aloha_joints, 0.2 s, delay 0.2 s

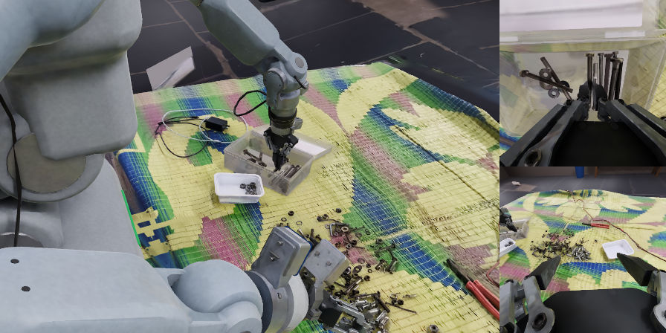R joints -121 49 42 115 33 -2 -7, 295 -318 234, 77 24 -59, 29 -96 -2, 101. L joints 5 -59 77 -56 -153 15 -48, 475 259 31, 0 9 -100, 54 -84 -7, 7. Camera -22 -692 809, 32 74 -59, 92 -40 0
[0.088, -1.031, 1.339, -0.981, -2.664, 0.263, -0.834, 0.07, -2.119, 0.852, 0.736, 2.007, 0.568, -0.041, -0.131, 1.00]

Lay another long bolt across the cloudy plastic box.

[0.139, -1.036, 1.256, -0.949, -2.607, 0.292, -0.846, 0.22, -2.119, 0.852, 0.736, 2.007, 0.568, -0.041, -0.131, 1.00]
